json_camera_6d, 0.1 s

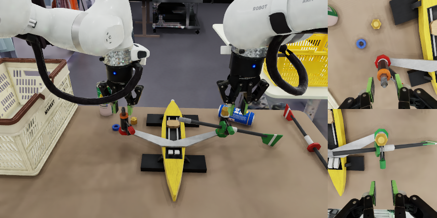R 205 2 700, -1 83 56, 100 -3 7, 33. L -132 2 803, -2 83 56, 98 13 -16, 41. Camera 585, 2 -83 -56
{"right": {"position": [0.205, 0.002, 0.700], "rotation": [-0.080, -0.554, 0.828, 0.997, -0.032, 0.075], "gripper": 0.033}, "left": {"position": [-0.132, 0.002, 0.803], "rotation": [0.202, -0.545, 0.814, 0.979, 0.127, -0.158], "gripper": 0.041}}

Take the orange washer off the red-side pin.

{"right": {"position": [0.205, 0.002, 0.700], "rotation": [-0.080, -0.556, 0.827, 0.997, -0.033, 0.074], "gripper": 0.032}, "left": {"position": [-0.132, 0.007, 0.808], "rotation": [0.203, -0.546, 0.813, 0.979, 0.127, -0.159], "gripper": 0.041}}
